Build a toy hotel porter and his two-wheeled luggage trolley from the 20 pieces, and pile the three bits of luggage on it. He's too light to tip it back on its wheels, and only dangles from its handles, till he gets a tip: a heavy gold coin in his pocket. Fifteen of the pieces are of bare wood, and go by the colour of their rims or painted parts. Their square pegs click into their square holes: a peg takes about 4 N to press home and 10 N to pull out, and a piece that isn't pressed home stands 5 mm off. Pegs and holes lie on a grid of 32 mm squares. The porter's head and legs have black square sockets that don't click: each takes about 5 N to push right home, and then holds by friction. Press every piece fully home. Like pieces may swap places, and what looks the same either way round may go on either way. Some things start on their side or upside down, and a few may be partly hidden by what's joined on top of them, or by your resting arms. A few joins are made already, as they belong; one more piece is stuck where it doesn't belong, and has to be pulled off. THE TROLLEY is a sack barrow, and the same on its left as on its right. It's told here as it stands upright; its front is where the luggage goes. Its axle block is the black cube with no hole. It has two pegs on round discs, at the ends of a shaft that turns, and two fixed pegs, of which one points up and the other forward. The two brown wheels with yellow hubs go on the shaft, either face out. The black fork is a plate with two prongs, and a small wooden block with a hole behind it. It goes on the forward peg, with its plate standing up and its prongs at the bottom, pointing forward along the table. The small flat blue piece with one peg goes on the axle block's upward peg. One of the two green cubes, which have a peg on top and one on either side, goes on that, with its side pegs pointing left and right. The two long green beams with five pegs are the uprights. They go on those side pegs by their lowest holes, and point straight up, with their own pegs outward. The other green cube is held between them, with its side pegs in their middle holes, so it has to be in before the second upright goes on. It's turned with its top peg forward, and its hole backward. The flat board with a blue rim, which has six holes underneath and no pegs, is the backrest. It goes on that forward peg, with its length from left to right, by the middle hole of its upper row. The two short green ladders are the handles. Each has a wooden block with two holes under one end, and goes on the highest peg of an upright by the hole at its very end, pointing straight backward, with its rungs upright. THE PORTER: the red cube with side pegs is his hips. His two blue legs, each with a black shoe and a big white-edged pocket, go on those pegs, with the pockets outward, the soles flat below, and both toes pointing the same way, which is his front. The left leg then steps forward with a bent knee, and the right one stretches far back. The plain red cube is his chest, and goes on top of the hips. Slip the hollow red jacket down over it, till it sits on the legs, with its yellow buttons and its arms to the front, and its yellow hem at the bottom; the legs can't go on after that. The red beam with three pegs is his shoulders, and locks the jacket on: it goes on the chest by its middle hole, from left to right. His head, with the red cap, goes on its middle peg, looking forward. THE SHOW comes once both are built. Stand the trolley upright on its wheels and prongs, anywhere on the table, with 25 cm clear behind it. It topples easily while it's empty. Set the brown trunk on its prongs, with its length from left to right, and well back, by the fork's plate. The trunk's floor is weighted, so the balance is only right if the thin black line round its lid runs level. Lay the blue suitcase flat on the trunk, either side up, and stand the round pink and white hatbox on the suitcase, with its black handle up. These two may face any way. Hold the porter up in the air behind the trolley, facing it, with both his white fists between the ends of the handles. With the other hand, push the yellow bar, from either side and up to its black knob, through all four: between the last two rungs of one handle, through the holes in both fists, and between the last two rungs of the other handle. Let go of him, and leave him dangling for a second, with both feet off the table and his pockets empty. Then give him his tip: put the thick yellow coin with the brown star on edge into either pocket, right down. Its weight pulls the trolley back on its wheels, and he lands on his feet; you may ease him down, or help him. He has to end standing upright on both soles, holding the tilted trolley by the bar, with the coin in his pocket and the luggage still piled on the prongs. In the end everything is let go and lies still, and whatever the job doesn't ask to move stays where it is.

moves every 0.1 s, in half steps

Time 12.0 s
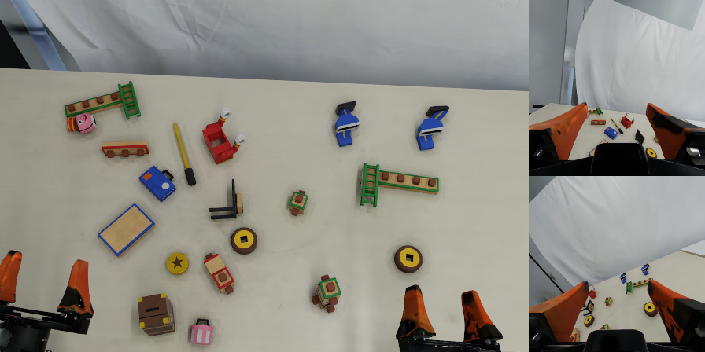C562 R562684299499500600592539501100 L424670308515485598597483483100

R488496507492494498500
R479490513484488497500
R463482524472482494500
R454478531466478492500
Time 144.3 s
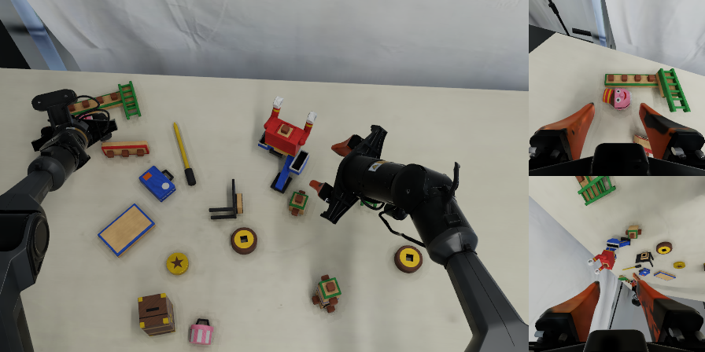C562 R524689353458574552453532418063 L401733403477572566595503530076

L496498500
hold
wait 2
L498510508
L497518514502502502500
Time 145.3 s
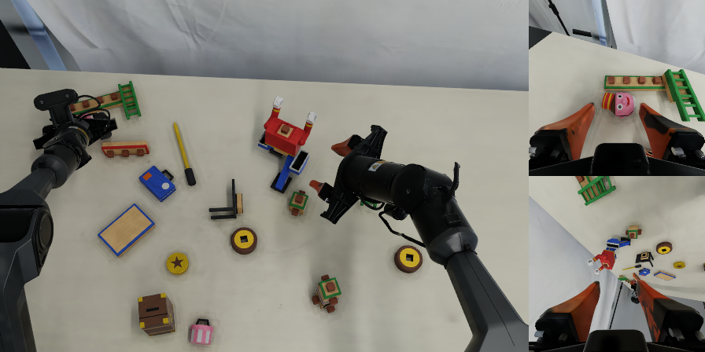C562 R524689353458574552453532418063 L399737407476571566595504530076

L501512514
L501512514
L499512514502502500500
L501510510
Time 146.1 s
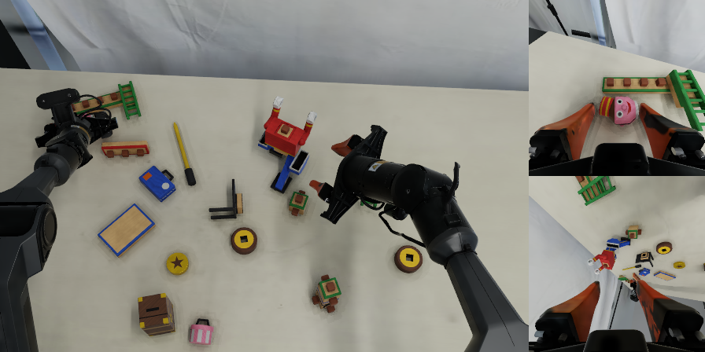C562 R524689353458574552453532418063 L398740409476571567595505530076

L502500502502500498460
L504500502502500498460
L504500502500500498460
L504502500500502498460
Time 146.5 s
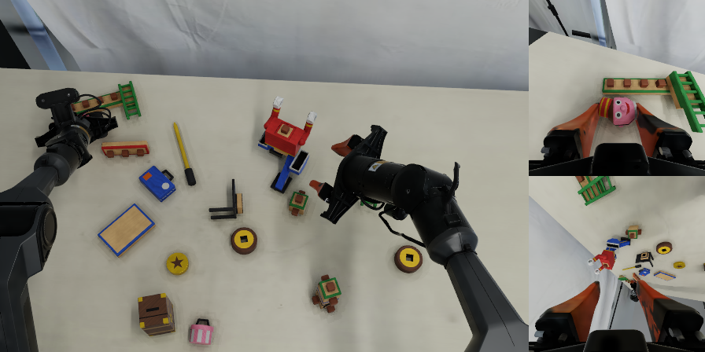C562 R524689353458574552453532418063 L398739410476570567595504530057

L504502500500502500460
L502502500500500498460
hold
hold
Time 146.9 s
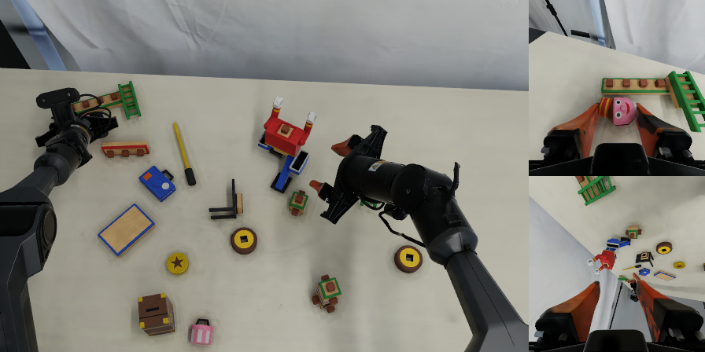C562 R524689353458574552453532418063 L399739410477570567595504529057

hold
hold
R508508502506498492500 L502482498
R518514505513496483500 L502462500
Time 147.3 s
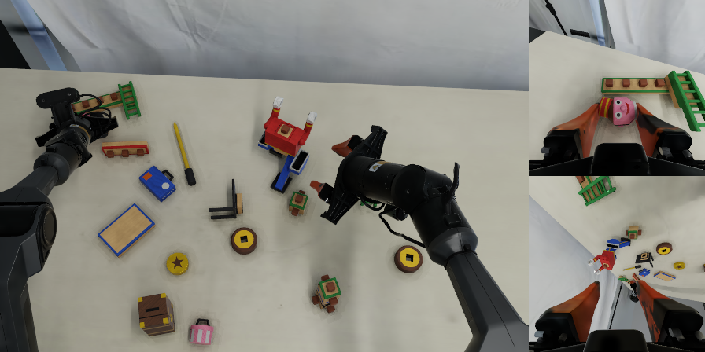C562 R525689353459574553454533418063 L399739410477571567596503529057

R529518510521496473500 L520440497504496492490
R533520514524494469500 L534418498507490486490
R527512513523494473500 L532422500507488486490
R523510511523492473500 L550432493505488482490
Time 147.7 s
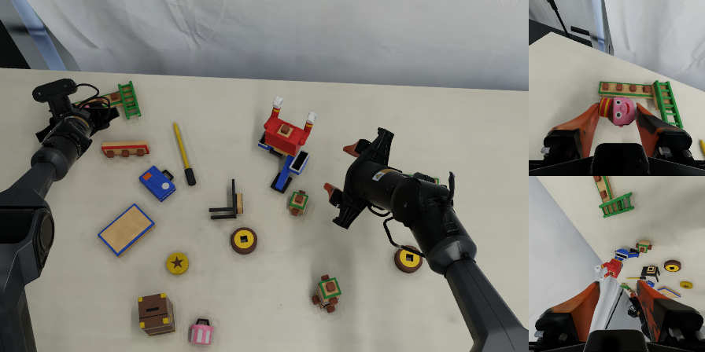C562 R531693355469574560462548421063 L403731409479571567594495534057

R521508509524490471500 L561438489505486476490
R517506509523490473500 L557446489505486476490
R517502509523488473500 L565448484502486472490
R515500509524488471500 L571450478502486470490
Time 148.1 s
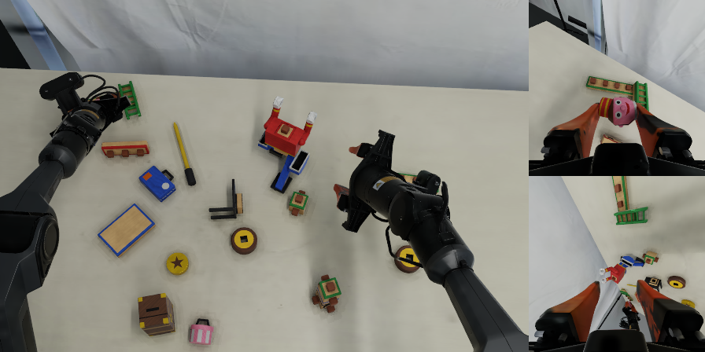C562 R535695355476571567473561425063 L412724408485573567590482541057

R510498507523488475500 L563456479500488472490
R508498506525486473500 L569460474498488470490
R506496506525484473500 L570466468496488468490
R504494506523484475500 L564470469494488470490
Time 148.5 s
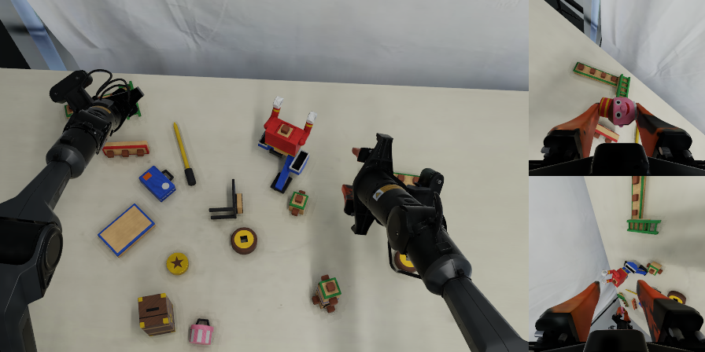C562 R537696356481566573488572432063 L423719405493575566582467546057

R500492504523484475500 L570472464494490470490
R496490502525482475500 L574472460492490468490
R494490500525482477500 L570476462492492470490
R492490500525482477500 L574476460490492470490
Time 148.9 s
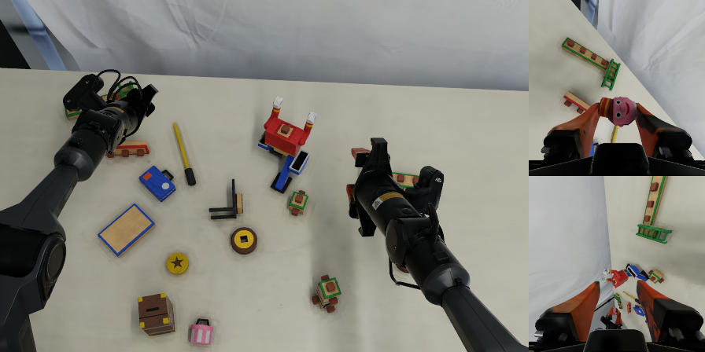C562 R538696356483560578502580439063 L434716400502577563573456552057

R490488499525480477500 L576478456488492469490
R488488499523480477500 L572478454488494471490
R484486495523478477500 L574478452486494469490
R480486493525476479500 L575478450486496469490
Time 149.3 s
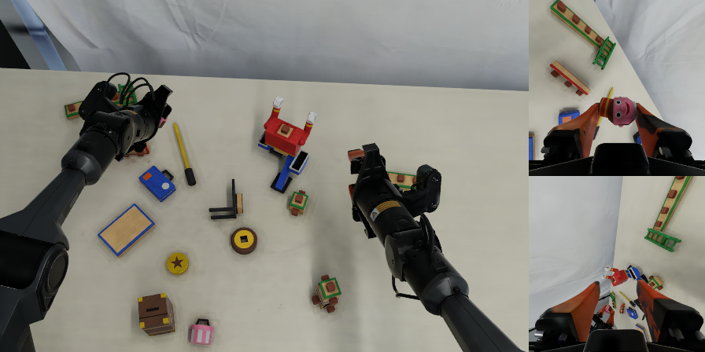C562 R537695355482554583519584449063 L446713394512580559563448558057

R478488493523478481500 L573478450486496471490
R473486489523478483500 L575478448486496471490
R471486488523476483500 L577476444484496471490
R471486486525476481500 L573478444485498473490
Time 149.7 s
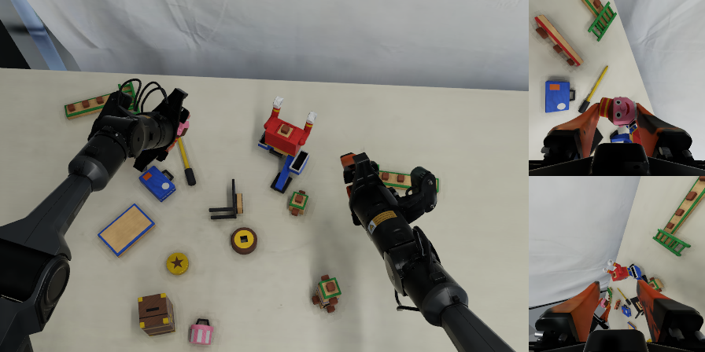C562 R535695353478547586532587461063 L457711387524581554552443563057

R467486484525474481500 L575476442483500473490
R465486480525472481500 L575476440482500471490
R463486480523474483500 L573476440482500471490
R461486476523472483500 L573476436480500471490
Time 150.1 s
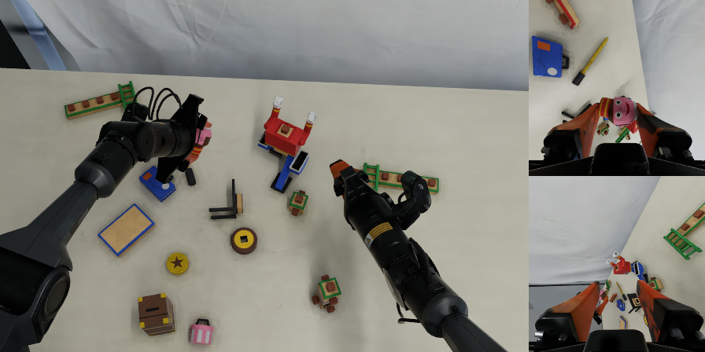C562 R531694350471540587544586476063 L469708379536581547542441569057

R458488472523472485500 L573476434480502471490
R458488470523472485500 L571476434479502473490
R456488466523470487500 L570474432479502473490
R456488462523468487500 L568474430479502473490
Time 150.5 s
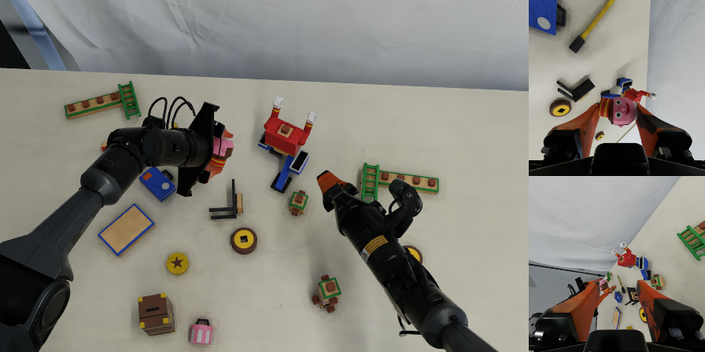C562 R526693345461533586553584491063 L480705370548579539533443575057

R456488460523470489500 L566474430479504475490
R454490456523468489500 L566474428477504475490
R451490453523468489500 L566474424475506475490
R453490452522468491500 L562474427477504475490
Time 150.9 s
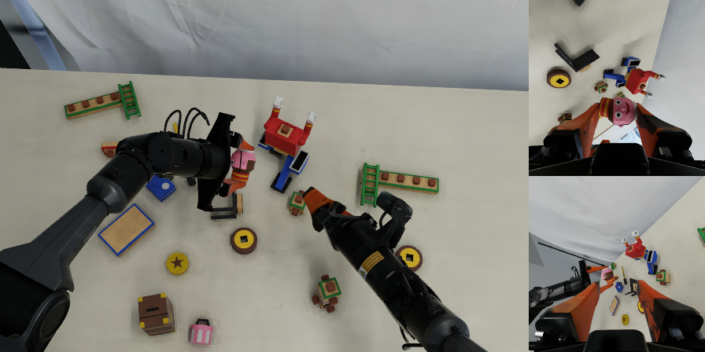C562 R520693339450527582558581509063 L490702361559575530526448581057

R452492461520472493500 L558474427477506477490
R454494468518476495500 L551476433479506479490
R459494476514478495500 L543478440481506481490
R465500482512482495500 L535480448483504485490
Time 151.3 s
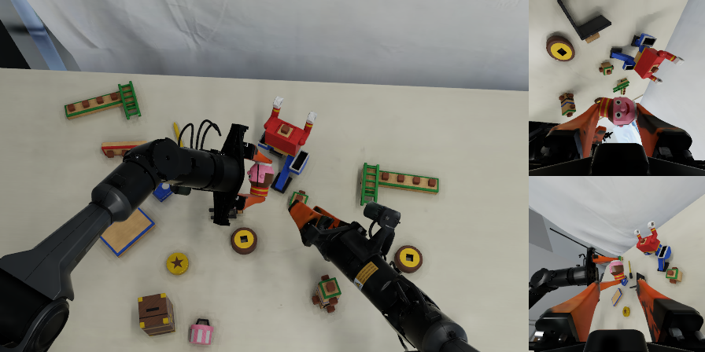C562 R515692334441522578558578522063 L498699353567571521522454586057

R473504487506486498500 L526484459487504489490
R476506495504490498500 L522484463489504491490
R478506503502494500500 L518486465490504493490
R478504507 L516486467492504492490
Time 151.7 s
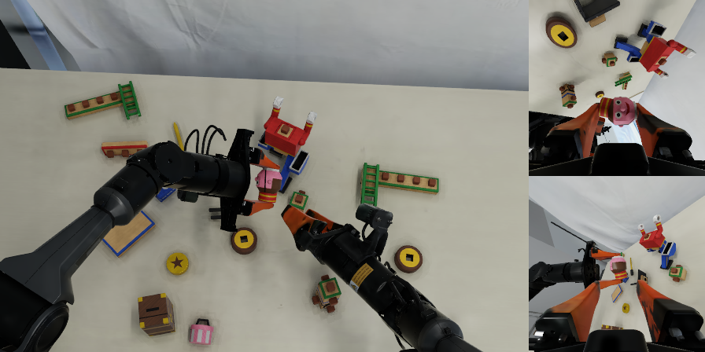C562 R512694333438523575559577525063 L501698350571568518520456588057

R479498511 L516488467492504494490
R481494515 L514488469492504494490
R483492517 L516488469492504494490
R483492515 L514488469492504494490
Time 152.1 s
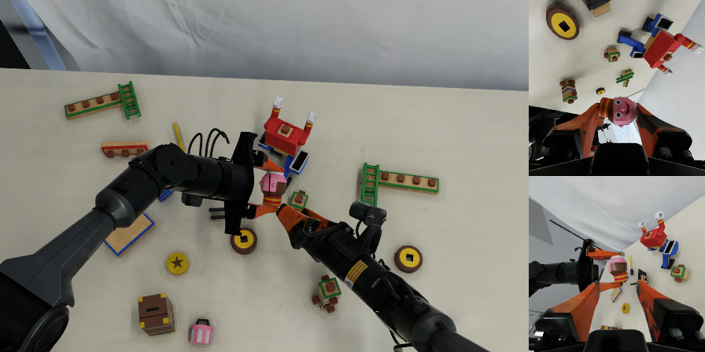C562 R510694335438523575559577525063 L503697347572567516519458589057

R485492511 L510488471494504494490
R488492509 L507490478496504496490
R490490507 L505492480496504498490
R490490507 L505492482
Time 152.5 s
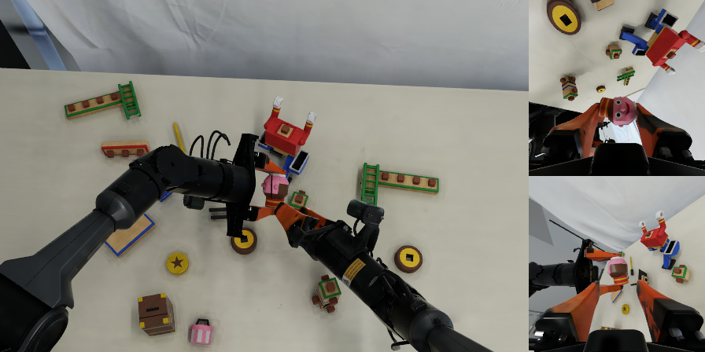C562 R510695335438523575559577525063 L504697346573566515518459590057

R492490506 L505492482
R492490506 L503492484
R494492504 L503492488
R494496502 L502496492
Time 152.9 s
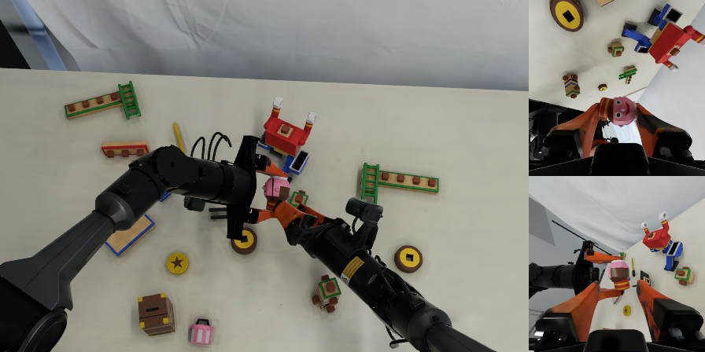C562 R509694336437522575558577527063 L504696345574566513519460590057

L500498496
hold
hold
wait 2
R497502510
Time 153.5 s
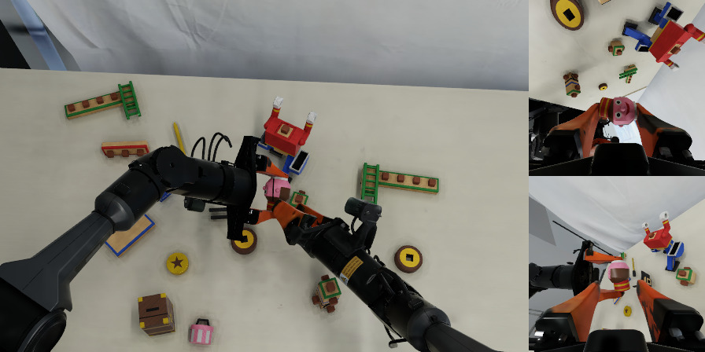C562 R508694336437521575558577527063 L504696344574566513519460590057

R493504520
R487506525
R485506523
R485506519500498500500
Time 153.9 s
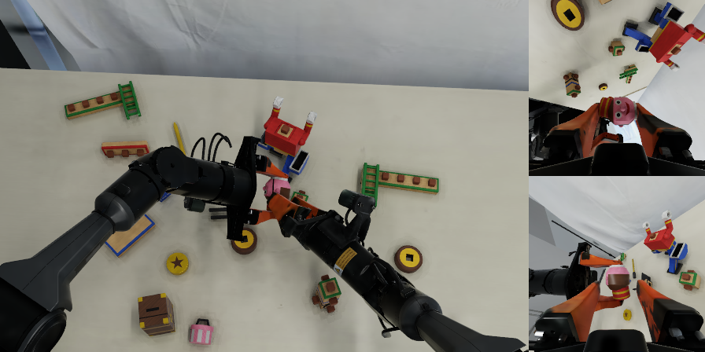C562 R506695340437521575558577527063 L504696344574566513519461590057

R487504515
R490502509
R490502507
R490502509
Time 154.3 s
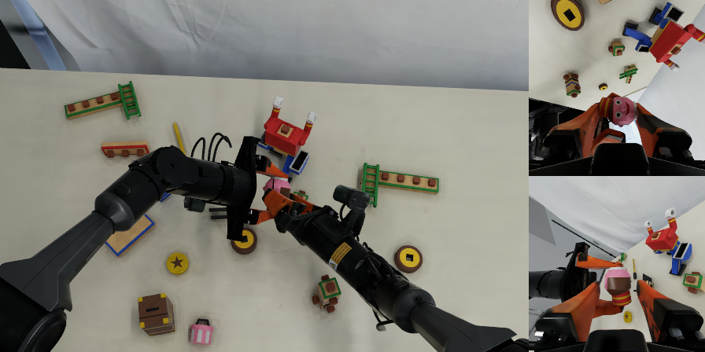C562 R505695342436521574558577527063 L504696344574566513519461590057

R491502511
R492502508
R494502506
R498502504
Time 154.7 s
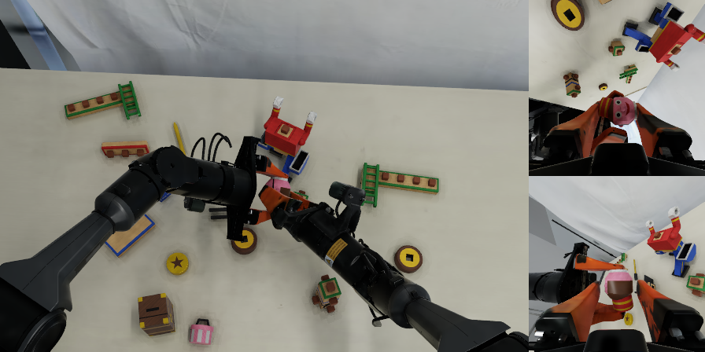C562 R503695343436521574557577528063 L504696344574566513519461590057

hold
R500502500500500500460
R500502500500500500460
R502502500500500500460
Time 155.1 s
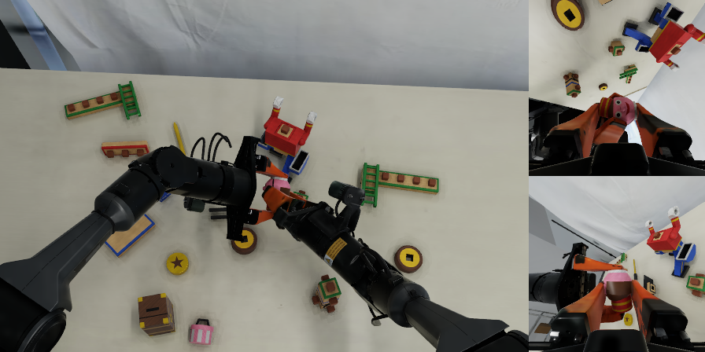C562 R503695344436521574558577528042 L504696344574566513519460590057

R500500498500500500460
R500500498500500500460
R500500498500500500460
hold
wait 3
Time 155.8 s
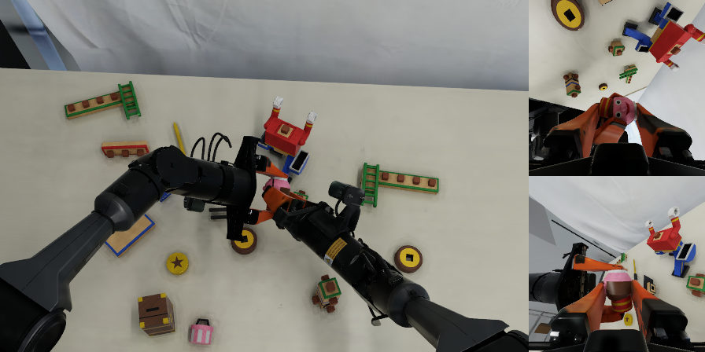C562 R503695344436521574558577528042 L504696344574566513520460590057

L500500500500500500516
L500500500500500500516
L500500500500500500513
hold
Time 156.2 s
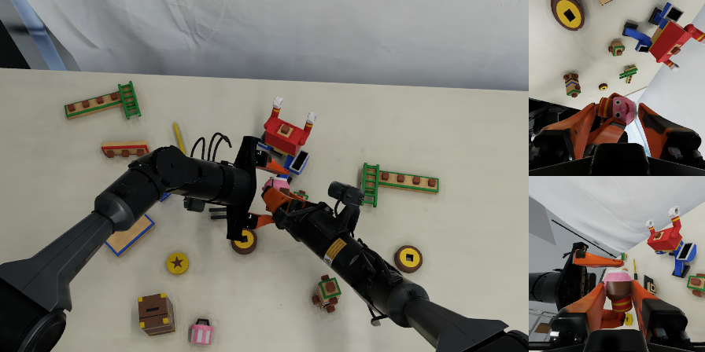C562 R503695344436521574558577528042 L504696344574566513520460590071

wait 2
L486488499
L470476496
L444478507508502508500
L425488522515504515500
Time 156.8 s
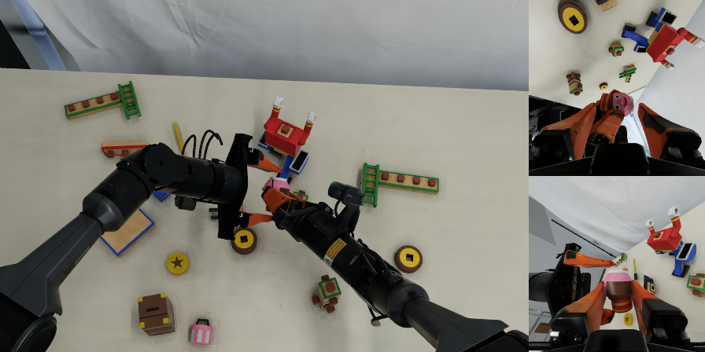C562 R503696344436521574558577528042 L500692344573567514520459589071

L439498523513502513500
L446520531519506519500
L448536539523508523500
L454538541523508523500
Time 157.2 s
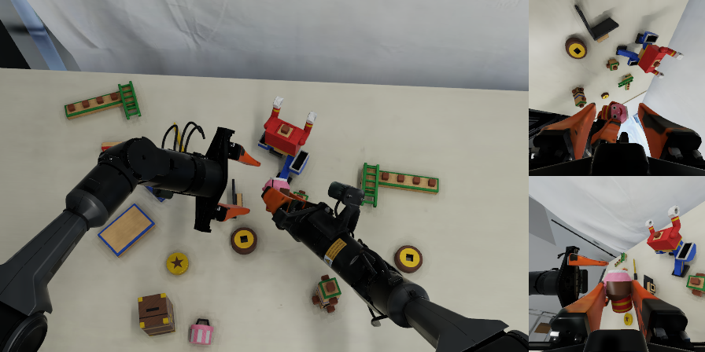C562 R503696343436521574558577528042 L491694348567572518528453584071

L447544549523508527500
L443550557526508529500
L449548553521508527500
L445548555524508529529
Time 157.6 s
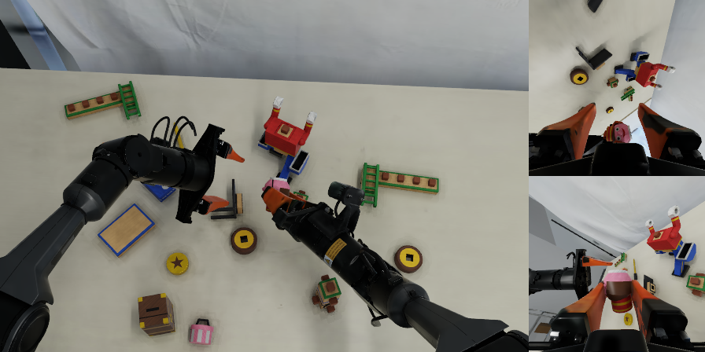C562 R503696343436521574558577528042 L483701354558578523539449577078

L441548557526510531529
L447540553523510525516
L441542553521512527500
L437544553522514531500
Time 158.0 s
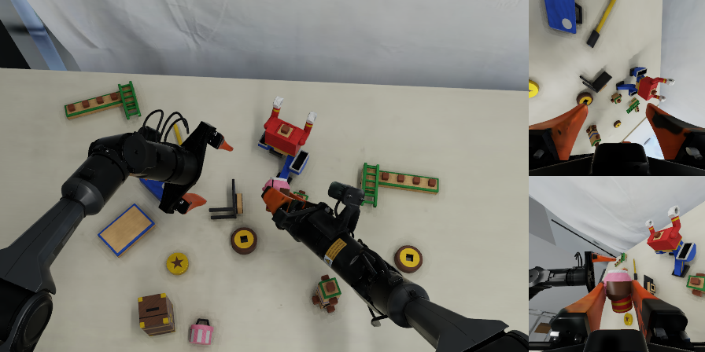C562 R503696343436521574558577528042 L474706361548583528551447568099

L446538545519512527500
L443536549522512529500
L437538551524514531500
L446534545519512527500
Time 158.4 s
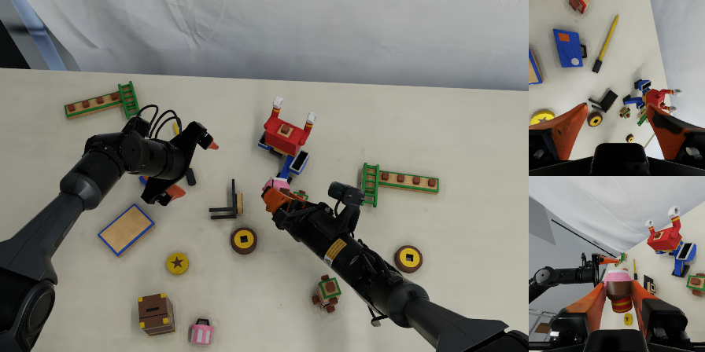C562 R503696343436521574558577528042 L466711367538586533563449558099

L438536545518516529500
L434540546518518533500
L446532539515516527500
L440530541518518529500
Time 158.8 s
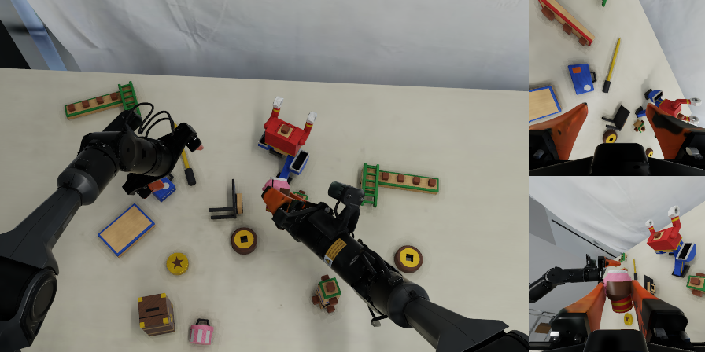C562 R503696343436521574558577528042 L457716372528589536576456549099

L434532544518520533500
L446528537513516525500
L440530537514518529500
L434532540516522533500
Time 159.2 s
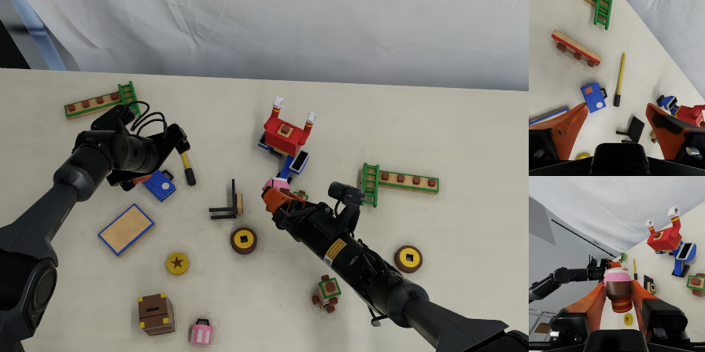C562 R503696343436521574558577528042 L448720376519590540586465538099

L424534544516526539500
L418538544516530541500
L420538540514530541500
L428532538512530539500
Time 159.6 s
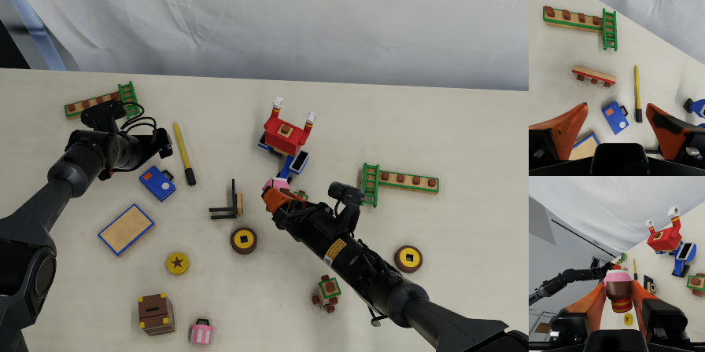C562 R503696343436521574558577528042 L437725382507590544596482522099

L445526529510522530500
L455522524507520526500
L461518524507518522500
L463518522507516520500
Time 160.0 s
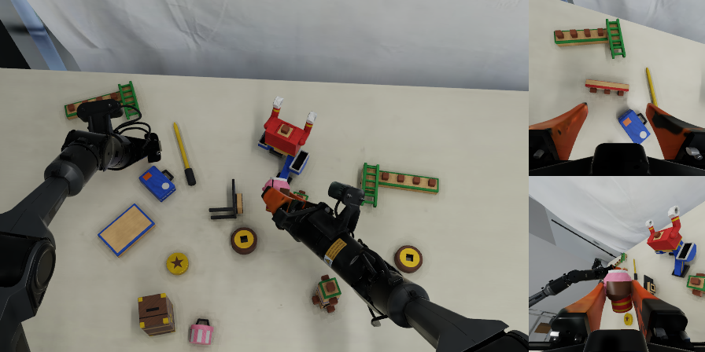C562 R503696343436521574558577528042 L430728384500589546599494511099

L467516520505514518500
L477512515505510512500
L485514515504508508500
L489516517504506506500
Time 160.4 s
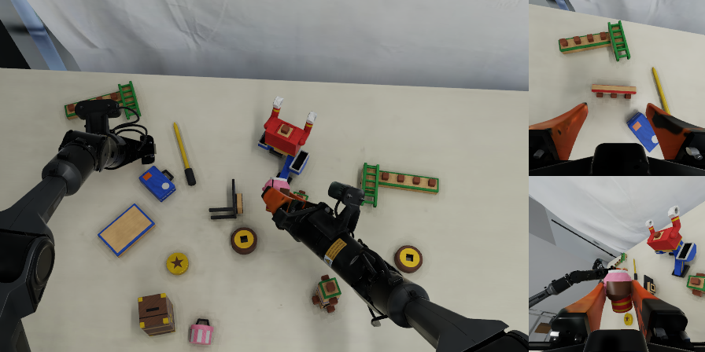C562 R503696343436521574558577528041 L427729386497588547600500506099

L491520519504504504500
L489520519502504504500
L489518521504504504500
L491510519504504504500
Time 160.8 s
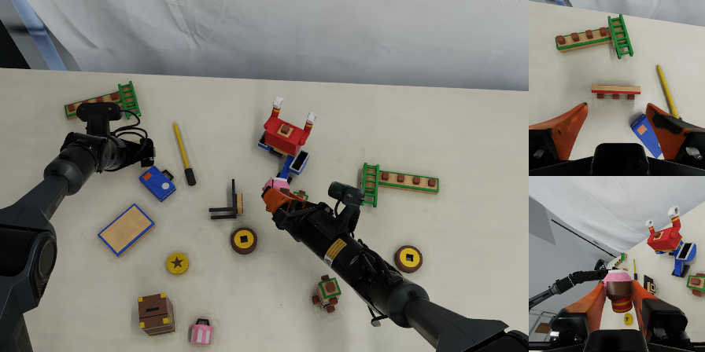C562 R503696343436521574558577528041 L426733386497589546600501504099

L495504518506502504500
L497500516506502502500
L497498516
L499498516
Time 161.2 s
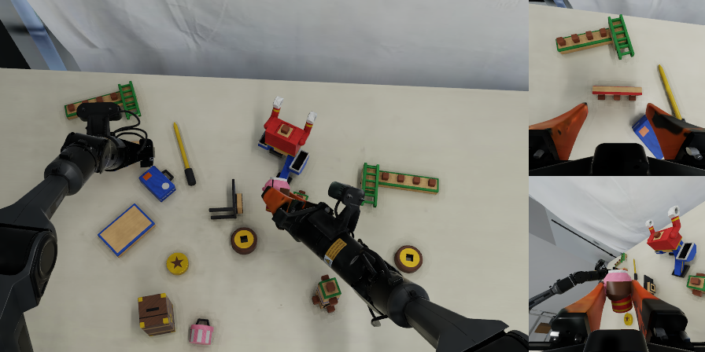C562 R503696343436521574558577528041 L425733387496588546600503503099

L499500514
L499500512
L498500508
L498498504
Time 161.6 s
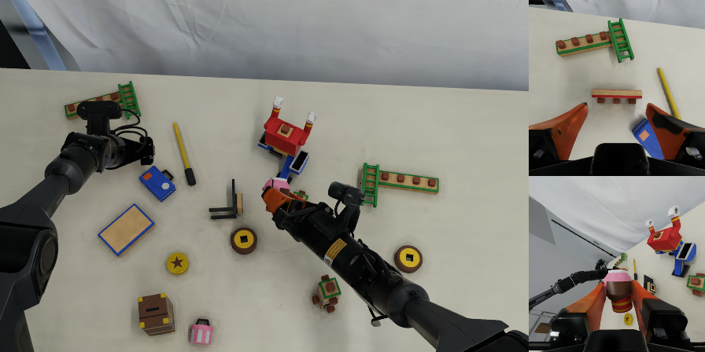C562 R503696343436521574558577528041 L425733388496588548600502503099

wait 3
L500506504
L500510506
L500514508
L500514506500502502500
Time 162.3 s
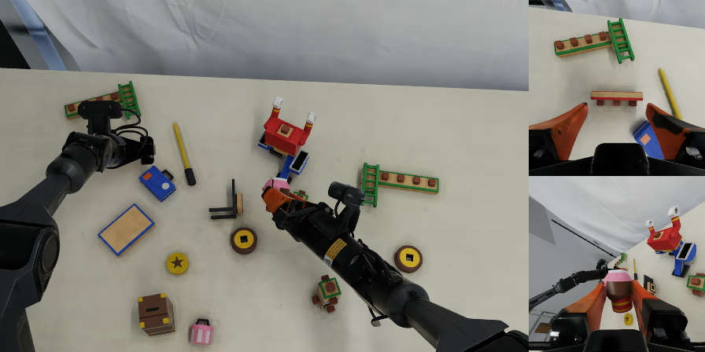C562 R503696343436521574558577528041 L425735389497588548600502503099

L500512506
L500506504
hold
hold
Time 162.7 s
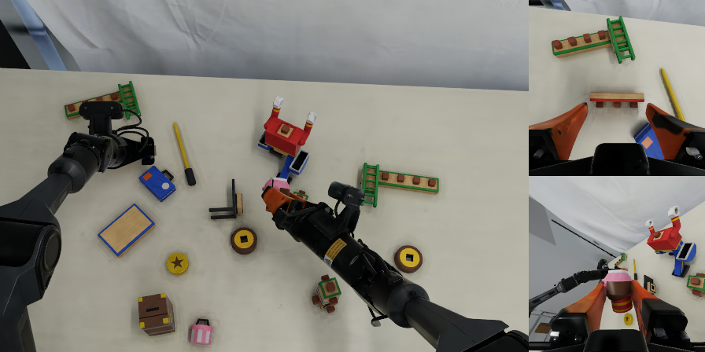C562 R503696343436521574558577528041 L425736390496588548600503503099

hold
L500508504
L500514508
L501520512
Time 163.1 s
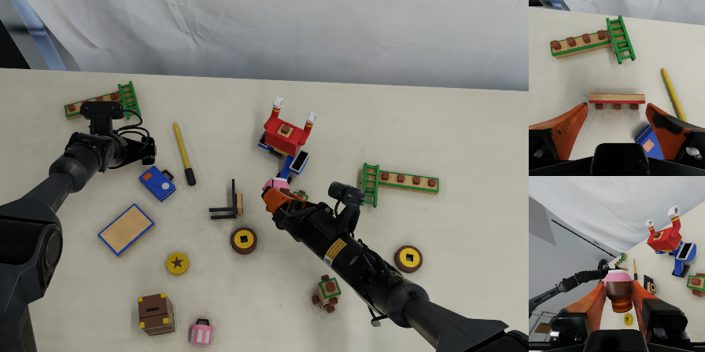C562 R503696343436521574558577528041 L425737391496587548600503502099

L501520510
L501518510
L498512508
L498512508
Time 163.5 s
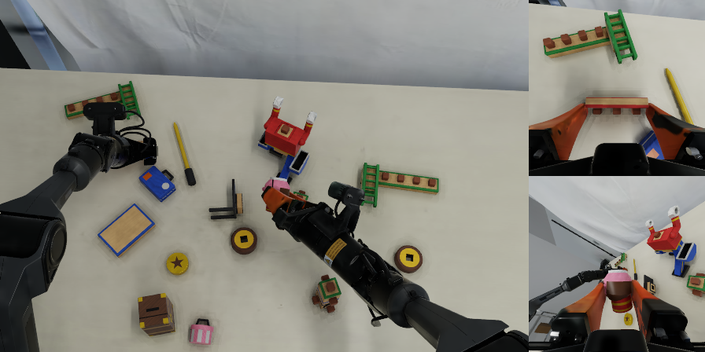C562 R503696343436521574558577528041 L425740392496588548600503502099

L498512508
L498510506
L498506504
L498504502
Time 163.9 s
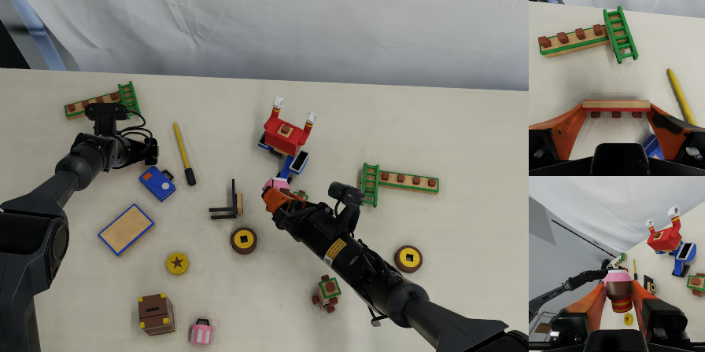C562 R503696343436521574558577528041 L425742393496588548600503502099

hold
hold
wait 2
L498500502500498500460
L498500500500498500460
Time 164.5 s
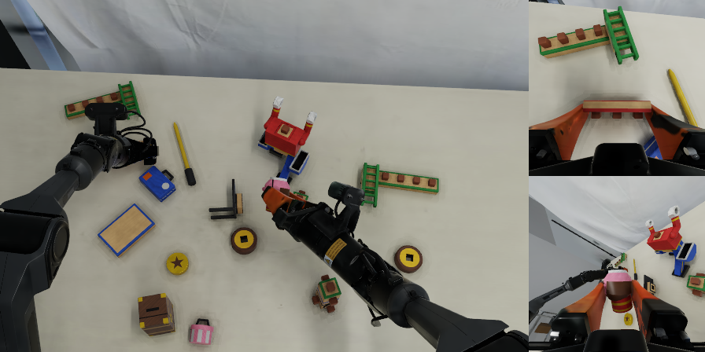C562 R503696343436521574558577528041 L425742393496587548600503502095

L498500500500500500460
L500500500500500500460
L500500500500500500460
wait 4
R487488485498492506490 L502480500
